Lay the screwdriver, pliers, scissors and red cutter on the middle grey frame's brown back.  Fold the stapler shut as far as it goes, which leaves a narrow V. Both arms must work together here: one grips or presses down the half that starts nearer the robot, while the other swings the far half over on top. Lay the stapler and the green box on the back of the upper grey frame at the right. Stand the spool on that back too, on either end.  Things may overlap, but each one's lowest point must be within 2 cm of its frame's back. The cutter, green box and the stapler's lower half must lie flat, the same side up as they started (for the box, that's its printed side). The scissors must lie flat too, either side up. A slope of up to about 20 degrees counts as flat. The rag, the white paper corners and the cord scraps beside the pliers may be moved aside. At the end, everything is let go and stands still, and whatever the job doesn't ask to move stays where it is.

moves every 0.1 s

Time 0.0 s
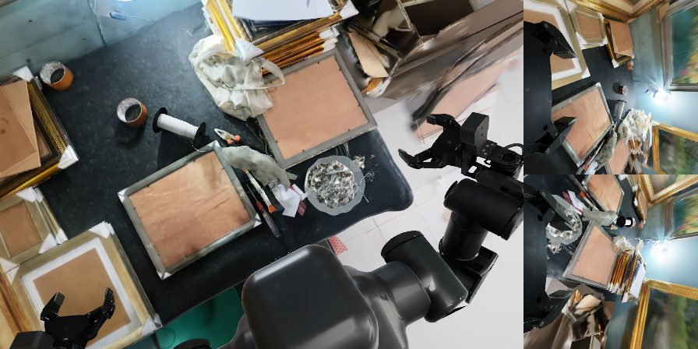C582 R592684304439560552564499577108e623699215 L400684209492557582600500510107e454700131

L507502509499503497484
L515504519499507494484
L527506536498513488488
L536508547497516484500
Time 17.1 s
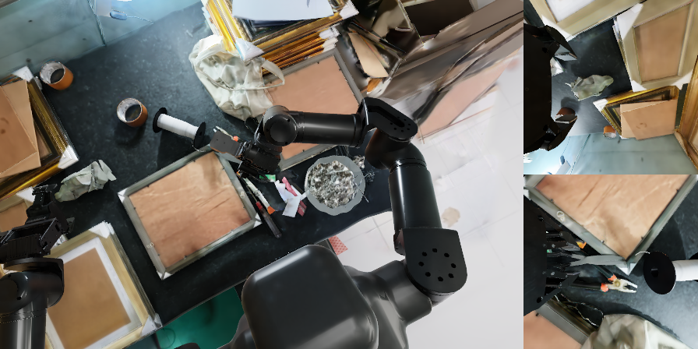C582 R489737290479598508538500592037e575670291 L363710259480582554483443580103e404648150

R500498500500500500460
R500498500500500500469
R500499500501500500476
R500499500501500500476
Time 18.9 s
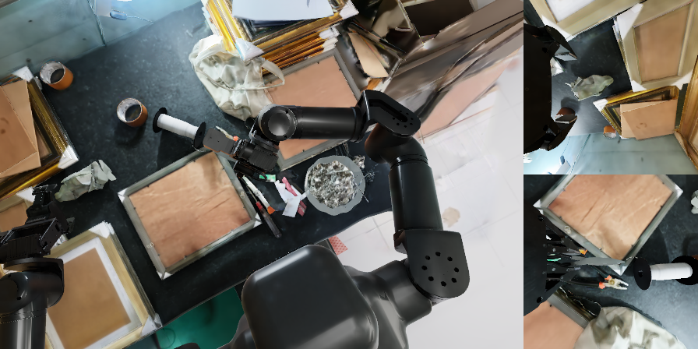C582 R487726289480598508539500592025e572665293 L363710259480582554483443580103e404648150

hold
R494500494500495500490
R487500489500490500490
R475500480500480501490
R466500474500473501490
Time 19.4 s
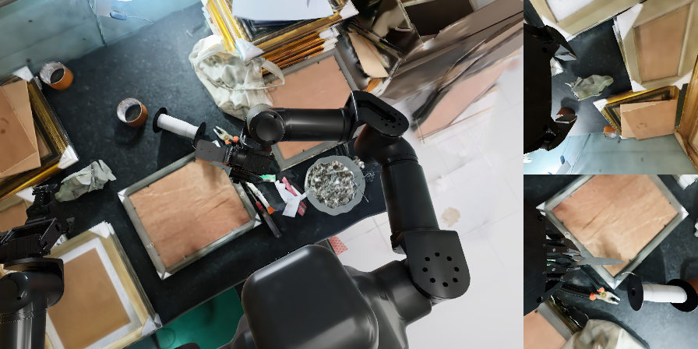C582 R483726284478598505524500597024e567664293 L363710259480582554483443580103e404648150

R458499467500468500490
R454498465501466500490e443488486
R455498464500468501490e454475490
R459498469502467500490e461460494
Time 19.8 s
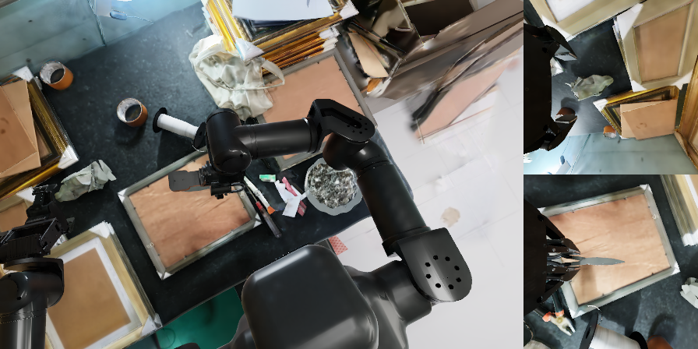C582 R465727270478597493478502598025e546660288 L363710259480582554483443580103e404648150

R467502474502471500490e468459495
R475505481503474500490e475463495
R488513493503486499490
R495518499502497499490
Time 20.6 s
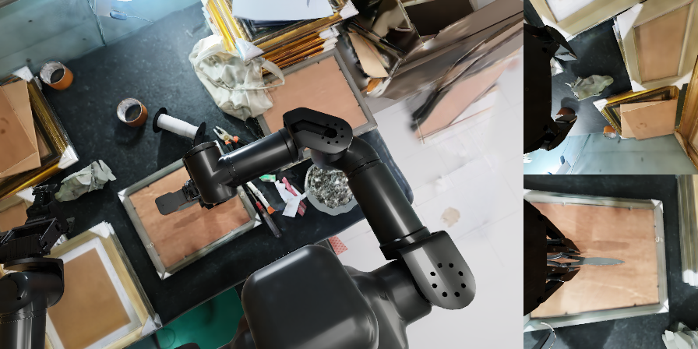C582 R457735263480597489453500588029e537653285 L363710259480582554483443580103e404648150

R500501499500500500510
hold
hold
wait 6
R500488501
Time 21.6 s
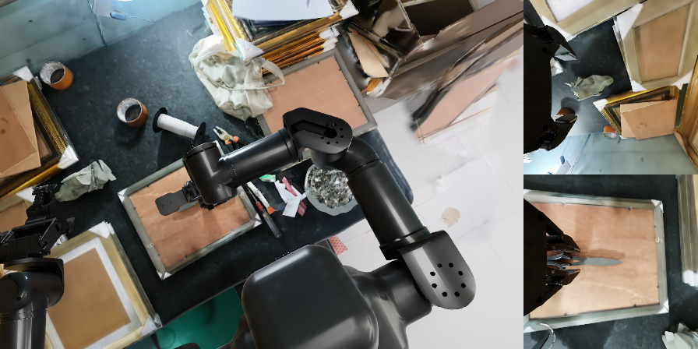C582 R457735262480597489453500589035e538653285 L363710259480582554483443580103e404648150

R500476500
R506471511501509503526
R514474523501519506526
R524486533499529508518
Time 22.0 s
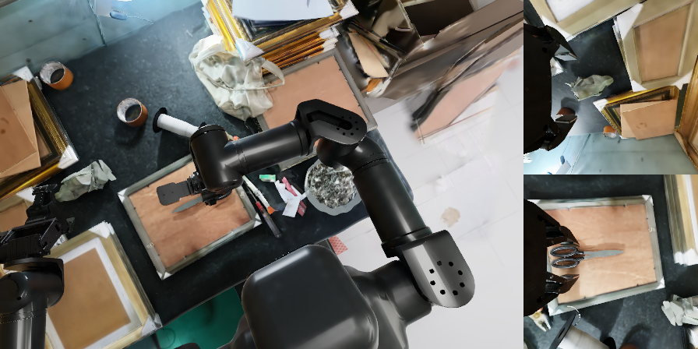C582 R460725269474596496470496595058e545655288 L363710259480582554483443580103e404648150

R527495536499534510500e553528514
R532501540499538510500e562522514
R536501548500541510500e566522509
R537503544500539509500
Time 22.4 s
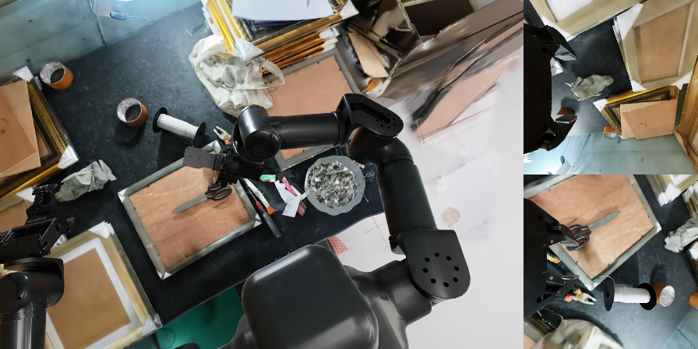C582 R471724287462591515523494597060e566665292 L363710259480582554483443580103e404648150

R533503538499536509500
R527502531499530508500
R524502527500525507500
R516501517500517505500
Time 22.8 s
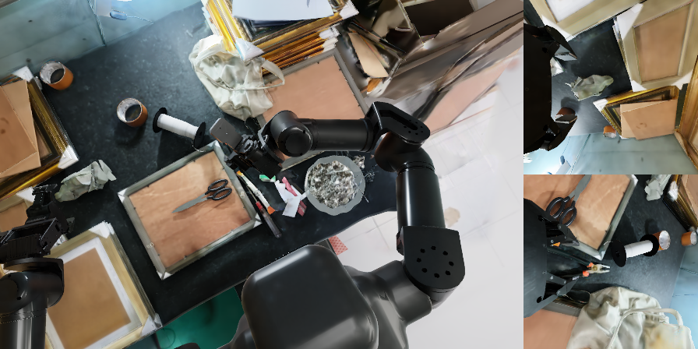C582 R480724299461587529558498581060e582672290 L363710259480582554483443580103e404648150

R511501512500512503500
R505500505500506501500
R502500501
hold
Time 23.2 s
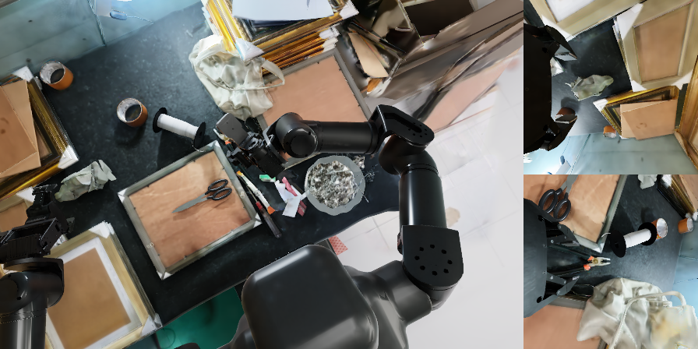C582 R483725302463587533566500575060e585674289 L363710259480582554483443580103e404648150

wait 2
R494508505
R489517510500502501500
R489525512500503500500
R490529509499503499500
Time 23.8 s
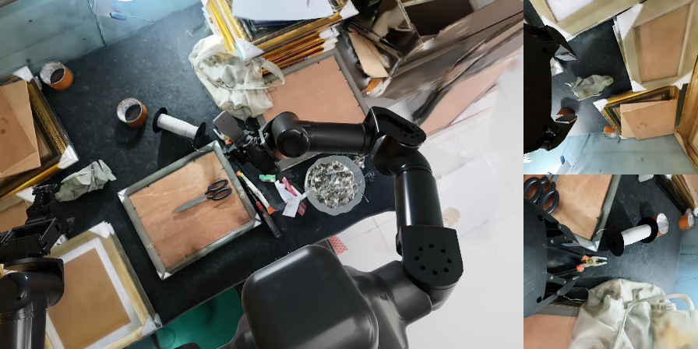C582 R479730305462586534568500573060e582676288 L363710259480582554483443580103e404648150

R495527505
R499523501
R501513500
R501506500
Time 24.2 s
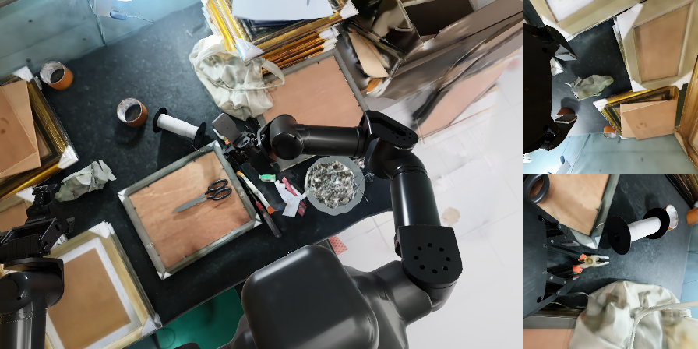C582 R478738307464587534569500572060e580678287 L363710259480582554483443580103e404648150

hold
hold
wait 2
R500502499
R500503499
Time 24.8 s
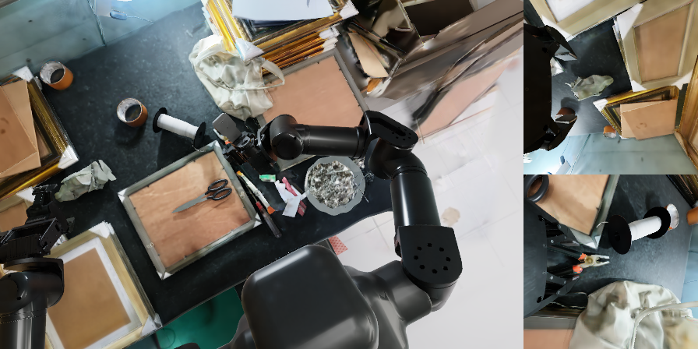C582 R478738307464587534569500572060e580678287 L363710259480582554483443580103e404648150

R500503500
R500503500
R500502500
hold
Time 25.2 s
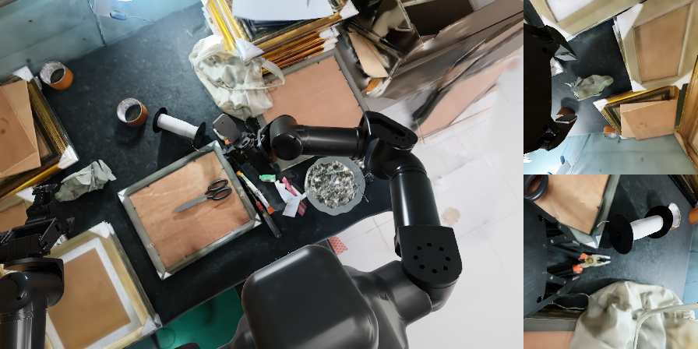C582 R478739307464587534569500572060e580679287 L363710259480582554483443580103e404648150

R500501500
R500502500
R500503500
R500503500
R500503500
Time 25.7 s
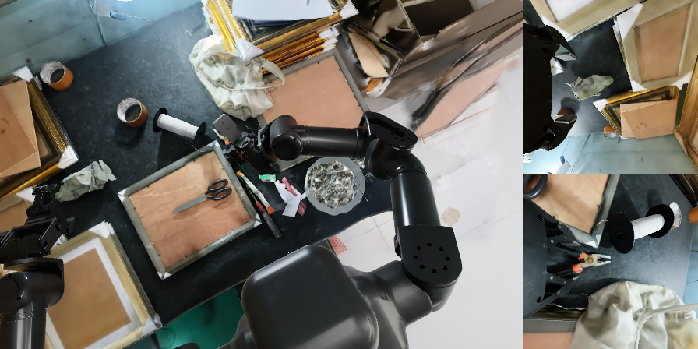C582 R478740307464587534569500572060e580679286 L363710259480582554483443580103e404648150

R500502499
R499502499
R499503499
R500504498
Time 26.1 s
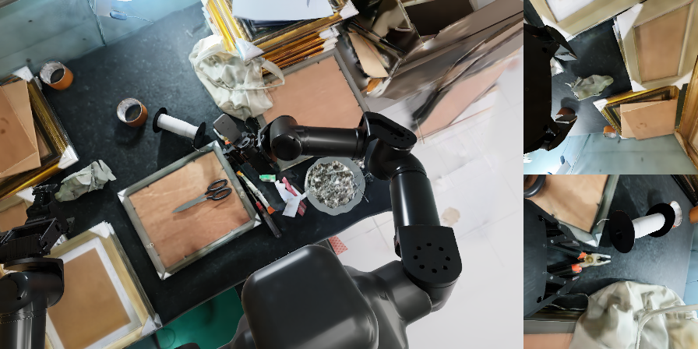C582 R478741307464587535569500572060e580679286 L363710259480582554483443580103e404648150

R500504498
R500504498
R500500500
hold
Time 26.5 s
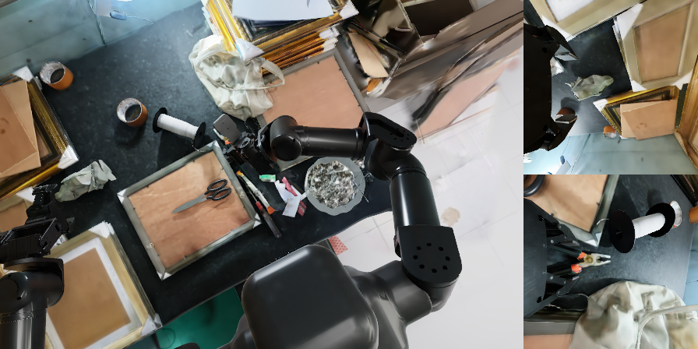C582 R478741307464586535569500572060e580679286 L363710259480582554483443580103e404648150

R500499500
hold
hold
R500496499501500500460
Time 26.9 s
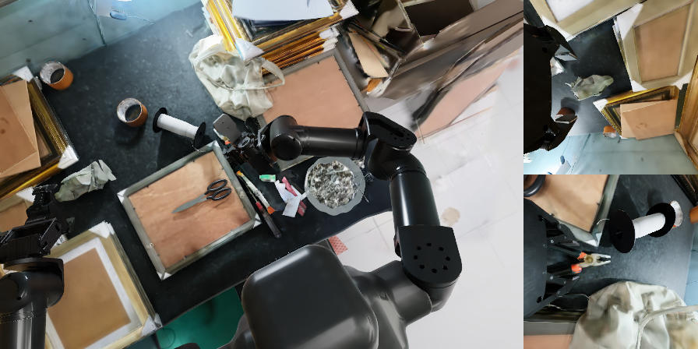C582 R478741307464587535569500572056e580679286 L363710259480582554483443580103e404648150

R500493498501499500460
R500495498500499500460
R500496501500500500460
R500497502501500501460
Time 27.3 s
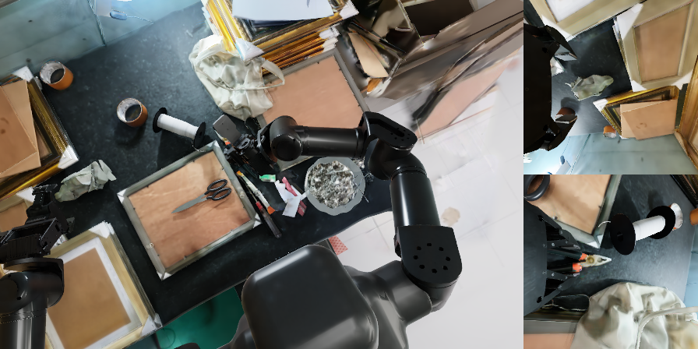C582 R478740306464587534569500573047e580679286 L363710259480582554483443580103e404648150

R500497502501500501460
R500497501
R499497501
R499498501
R499498501
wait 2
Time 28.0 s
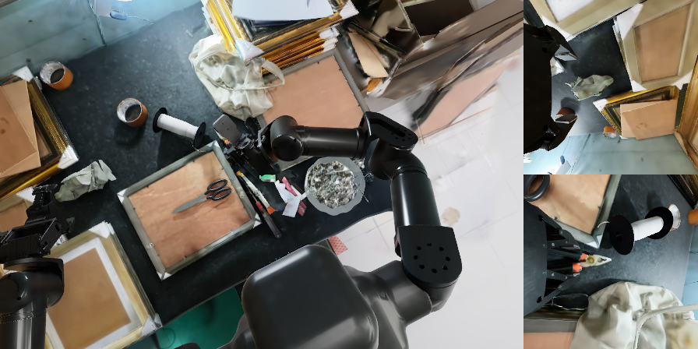C582 R478740306463586535569500573047e580679287 L363710259480582554483443580103e404648150

R500492501
R500485501
R497478499
R495475496
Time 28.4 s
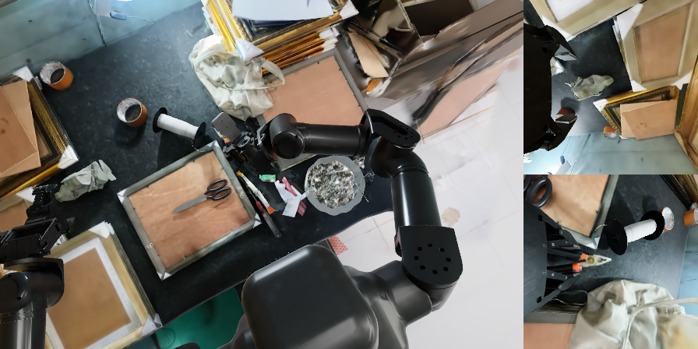C582 R478734306464586535569500572047e580677288 L363710259480582554483443580103e404648150

R493479495
R492484495
R496492497
R498497498
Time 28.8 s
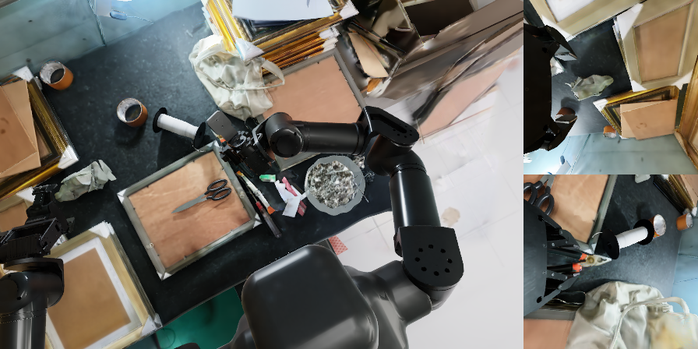C582 R476728305463586535569500572047e578676288 L363710259480582554483443580103e404648150

hold
hold
R499499491500495499490
R498497483500489499490
R492495470500479500490
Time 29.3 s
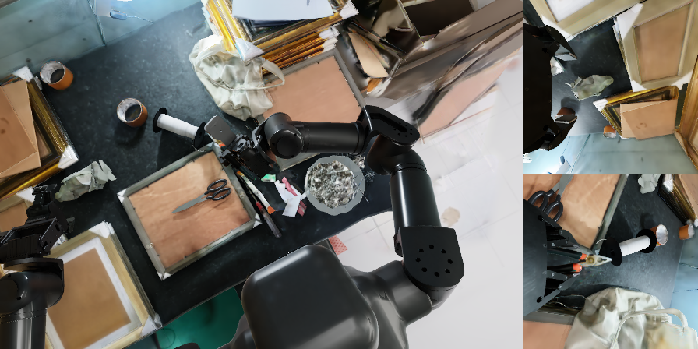C582 R475727300460586530560500580047e577674289 L363710259480582554483443580103e404648150

R488494463500472500490
R475495461501466500490
R463496463501463500490
R450498470501463499490
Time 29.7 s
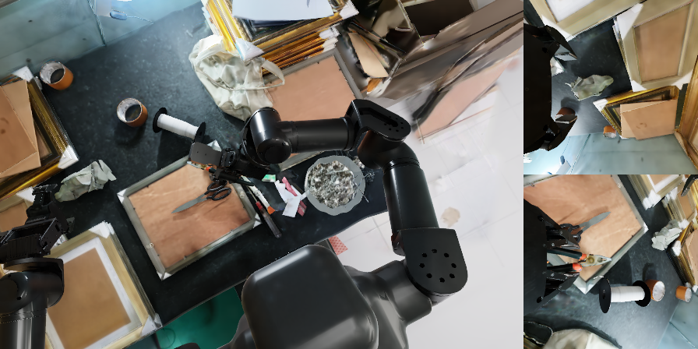C582 R463726283450586506514501599048e568668291 L363710259480582554483443580103e404648150

R443501477502464499490e440477498
R443501481502466499490e442475493
R446503481501467499490
R458506487502473499490
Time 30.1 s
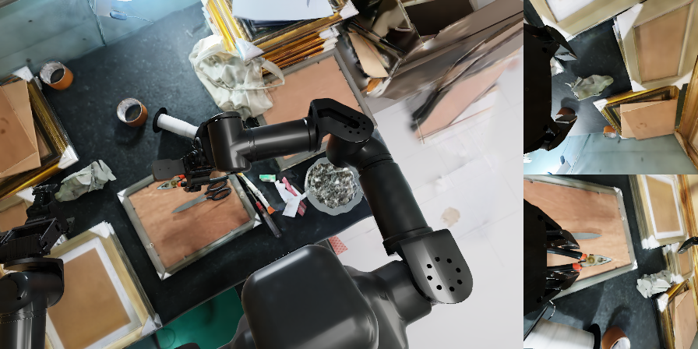C582 R444726275451586484472502596048e548660289 L363710259480582554483443580103e404648150

R473509494503479499490
R487516500502490499490
R492520501
R497522499
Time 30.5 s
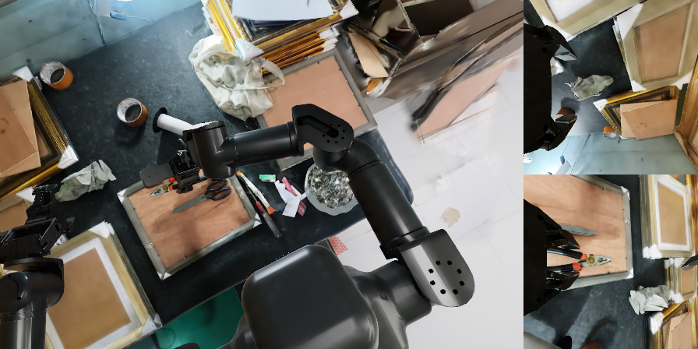C582 R435732273455586478455499589048e539657285 L363710259480582554483443580103e404648150

R499521498e498517493
R501513500500500499514e500513496
R501506498499501500512
R499501499499500500510
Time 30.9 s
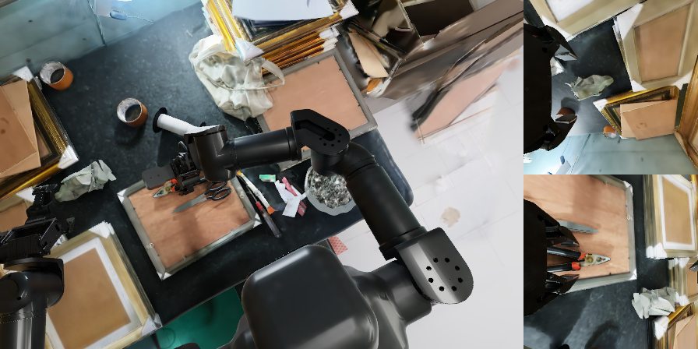C582 R435736272455586478454499589057e539661284 L363710259480582554483443580103e404648150

R501502500
R501502501
R501502501
R501502501
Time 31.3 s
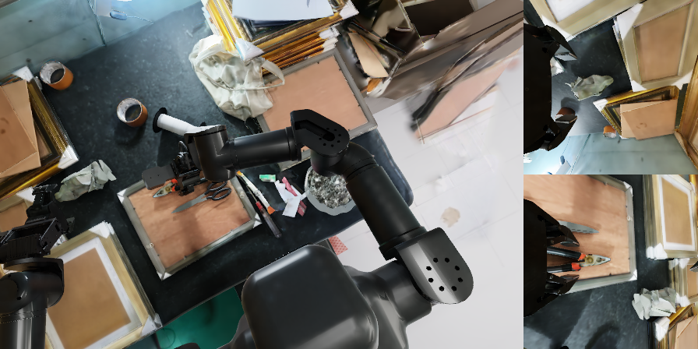C582 R435736272455587477454500589058e538661283 L363710259480582554483443580103e404648150

hold
hold
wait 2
R500488499
R501476499
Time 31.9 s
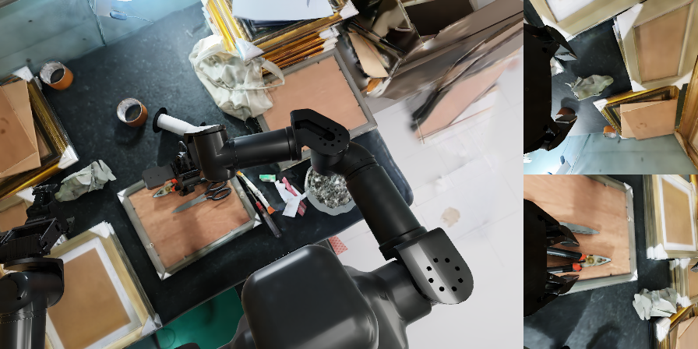C582 R436735272456587477454500589058e538661284 L363710259480582554483443580103e404648150

R517470493500511498473
R535474488499521495473
R552484475496527493480
R559494470495532493495
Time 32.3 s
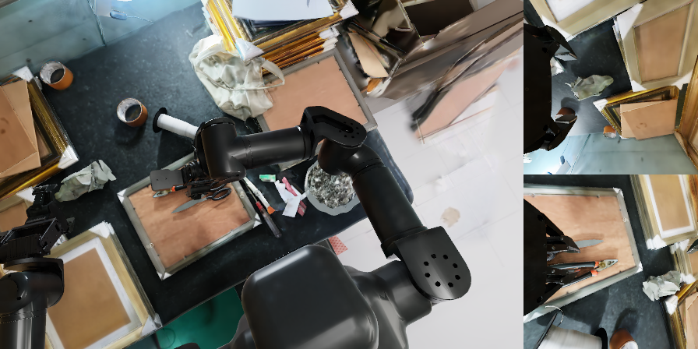C582 R448726269457590490481502598032e546666286 L363710259480582554483443580103e404648150

R571500465494537491500e540564482
R585500463494543488500e559553490
R601499463494550485500e575547493
R618501461493556480500e586526504
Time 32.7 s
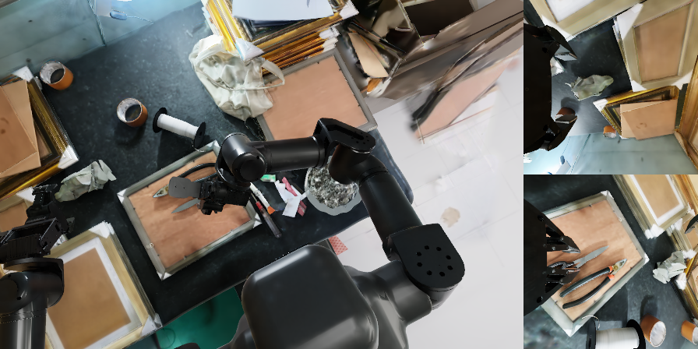C582 R460724260454589501516507599032e557677284 L363710259480582554483443580103e404648150

R634506457491559474500e587497517
R641511453490557471500e572466527
R630510456491551473500e547444531
R621509460492548475500e526436530
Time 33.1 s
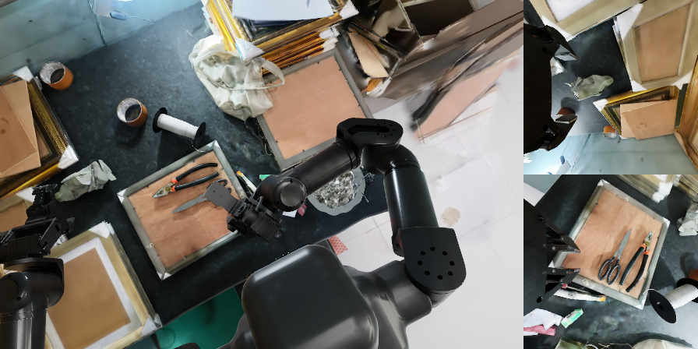C582 R483725251469595510557510582032e573675289 L363710259480582554483443580103e404648150

R604508470494540479500e513444523
R586506479496532483500e505454517
R559503489498520488500e502470510
R529501496500507494500
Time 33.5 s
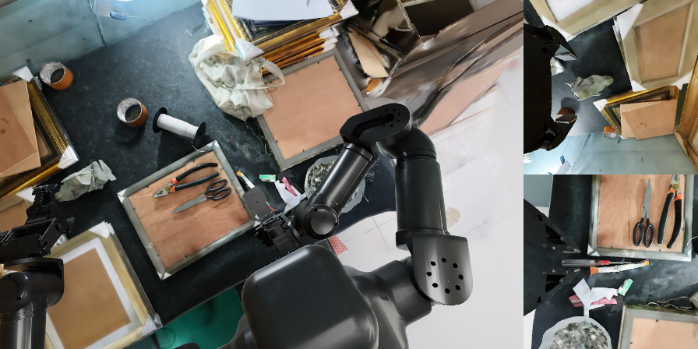C582 R509727243491599511584501555032e575661295 L363710259480582554483443580103e404648150

R507500500
hold
hold
hold
R500511500
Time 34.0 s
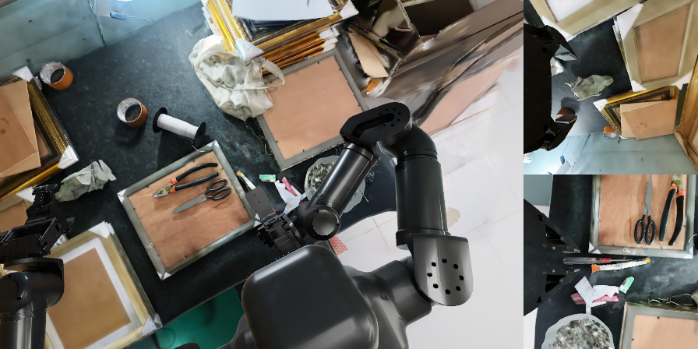C582 R510727243492599512584500554032e575660295 L363710259480582554483443580103e404648150

R500523499500499500500
R501528498
R502525498e487495501
R501522499e484490502
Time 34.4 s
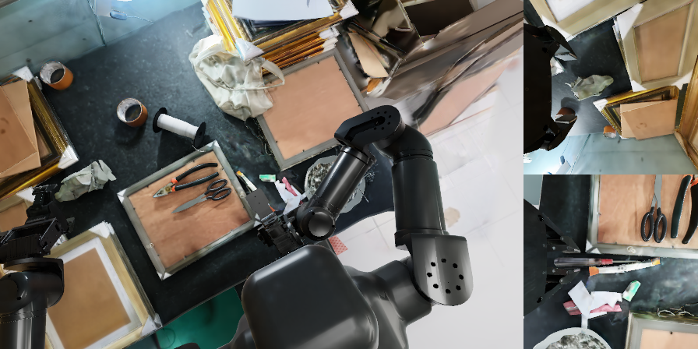C582 R510737242492599511584501555032e573661294 L363710259480582554483443580103e404648150

R501519502
R501511501501499499468
R501504500500499500468
R500501500500500500479
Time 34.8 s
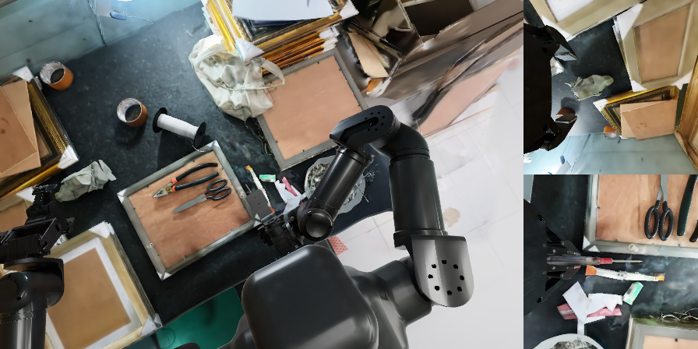C582 R510740243492599512583500556019e571660295 L363710259480582554483443580103e404648150

R500501500500500500482
R500501500500500500482
R500501499500500500482
hold
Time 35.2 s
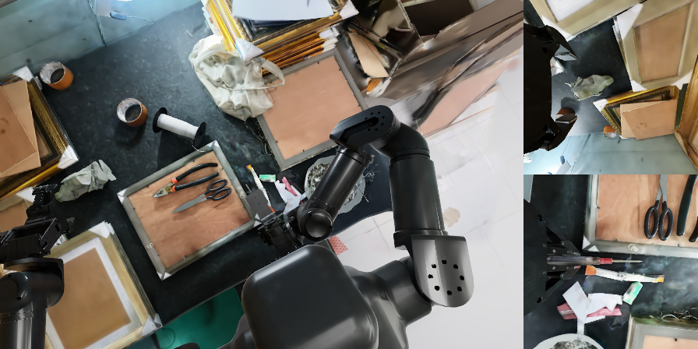C582 R510740243492599512583500556019e571660295 L363710259480582554483443580103e404648150

hold
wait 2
R500493499
R500486499
R495477500
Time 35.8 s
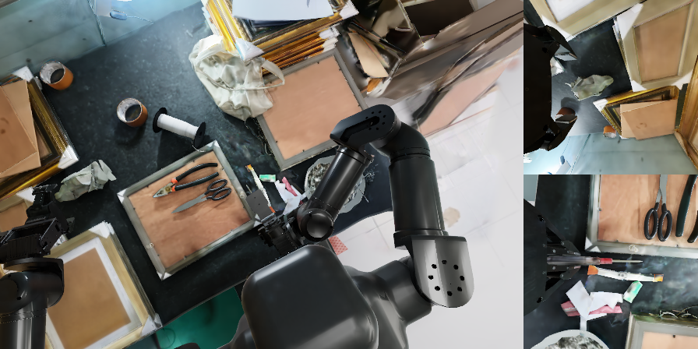C582 R511737242493599512583499556019e570658295 L363710259480582554483443580103e404648150

R492474502e487471505
R490477503e484467505
R491481505
R495490503
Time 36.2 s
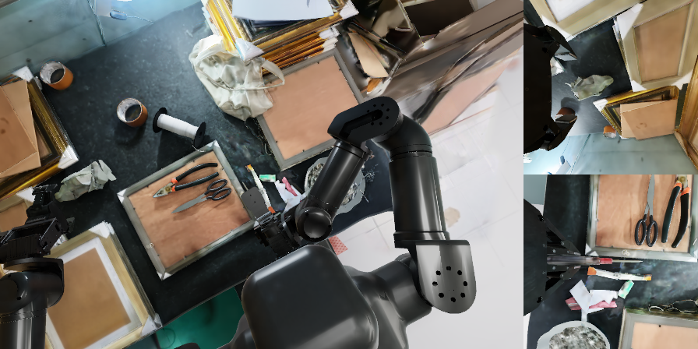C582 R508730243493599512583500555019e566650296 L363710259480582554483443580103e404648150

R497495501e497492501
Re497494500
hold
hold
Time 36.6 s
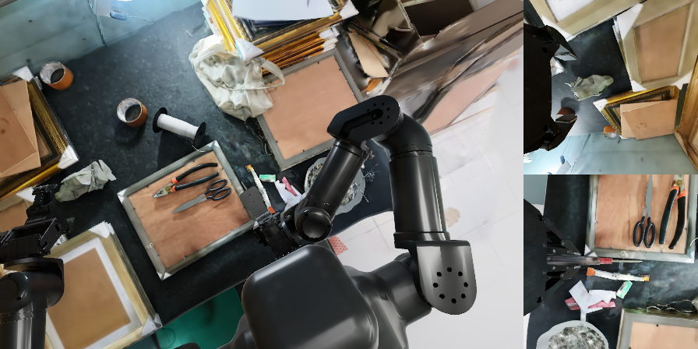C582 R507729243492599512583500555019e566649296 L363710259480582554483443580103e404648150

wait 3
R496500501500495500490
R491500502500490500490
R481499508500480500490e490473501
R474498510501473500490e486467499
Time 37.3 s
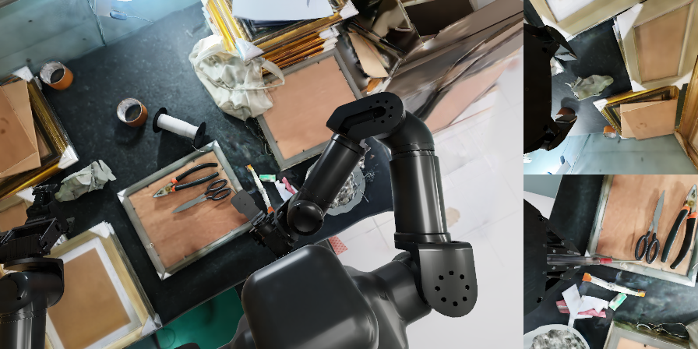C582 R505730242491599508573501569019e564644297 L363710259480582554483443580103e404648150

R468496517502468501490
R466497515501465501490
R465497517502465501490
R464497516502464501490e473492492
